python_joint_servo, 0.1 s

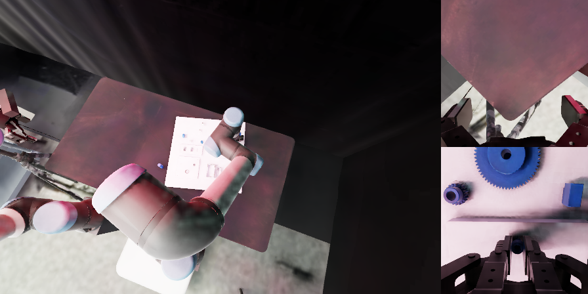R joints -198 -70 114 -134 -90 -30, 541 -286 43, 0 1 -100, 21 -98 -1, 11. L joints -169 -117 116 -90 -90 53, 271 440 298, 0 0 -100, -67 -75 0, 85. Camera 216 -334 976, 29 9 -95, 30 -96 0
right.servo_j([-3.459, -1.229, 1.995, -2.335, -1.566, -0.531])
right.gripper.move(0.011)
left.servo_j([-2.949, -2.038, 2.030, -1.566, -1.569, 0.922])
left.gripper.move(0.085)

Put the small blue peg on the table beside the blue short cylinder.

right.servo_j([-3.458, -1.250, 1.984, -2.303, -1.567, -0.530])
right.gripper.move(0.000)
